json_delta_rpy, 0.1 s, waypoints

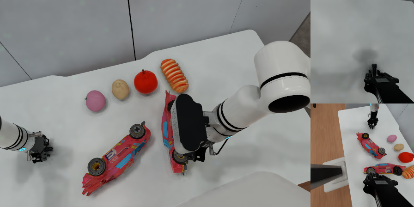R 262 -75 163, 6 26 -96, 97 -25 0, 20. L 417 318 16, 14 0 -99, 99 -8 14, 31. Camera 122 48 748, 43 -12 -89, -28 -96 0

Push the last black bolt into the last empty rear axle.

{"right": {"position": {"x": 0.3, "y": 0.1, "z": 2.2}, "rotation": {"roll": 0.5, "pitch": -0.3, "yaw": -0.2}, "grip": 0.00}, "left": {"position": {"x": -0.3, "y": 0.8, "z": 0.0}, "rotation": {"roll": -0.1, "pitch": -0.1, "yaw": 0.2}, "grip": 0.00}}
